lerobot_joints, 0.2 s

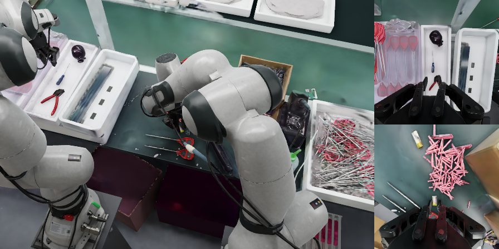R joints 46 34 -4 -114 0 136 -9, 413 55 20, -12 -16 -98, 78 -63 1, 25. L joints 17 -4 15 -135 -2 136 34, 438 574 229, 10 1 -100, -2 -100 -1, 37. Camera -240 -148 1151, 51 14 -85, 26 -96 0
{"right_j1.pos": 45.6, "right_j2.pos": 33.7, "right_j3.pos": -4.0, "right_j4.pos": -114.2, "right_j5.pos": 0.2, "right_j6.pos": 135.8, "right_j7.pos": -9.4, "right_grip.pos": 28, "left_j1.pos": 17.2, "left_j2.pos": -3.9, "left_j3.pos": 15.2, "left_j4.pos": -135.3, "left_j5.pos": -2.5, "left_j6.pos": 136.2, "left_j7.pos": 34.5, "left_grip.pos": 41}

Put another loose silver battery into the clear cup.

{"right_j1.pos": 45.5, "right_j2.pos": 34.8, "right_j3.pos": -3.8, "right_j4.pos": -113.3, "right_j5.pos": 0.5, "right_j6.pos": 135.9, "right_j7.pos": -9.3, "right_grip.pos": 28, "left_j1.pos": 17.2, "left_j2.pos": -3.9, "left_j3.pos": 15.2, "left_j4.pos": -135.3, "left_j5.pos": -2.5, "left_j6.pos": 136.2, "left_j7.pos": 34.5, "left_grip.pos": 41}
